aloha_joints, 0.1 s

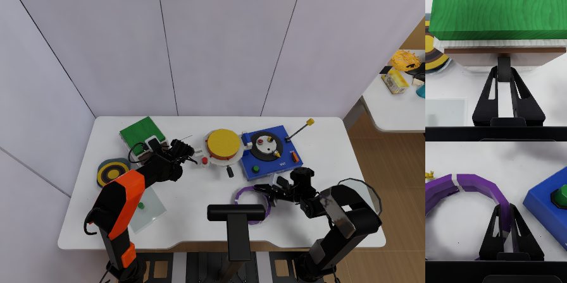R joints 11 98 -17 -44 50 -35, 264 -143 48, 32 85 -42, 94 -35 1, 11. L joints -34 102 -72 29 48 -57, 367 245 115, 62 45 -64, 59 -81 0, 14. Camera -81 49 943, 53 -2 -85, -1 -100 2
[-0.591, 1.773, -1.252, 0.514, 0.837, -0.991, 0.15, 0.196, 1.714, -0.298, -0.764, 0.868, -0.614, 0.12]

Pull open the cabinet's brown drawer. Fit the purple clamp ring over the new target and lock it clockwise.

[-0.610, 1.778, -1.257, 0.534, 0.847, -1.020, 0.00, 0.197, 1.672, -0.335, -0.682, 0.868, -0.610, 0.00]
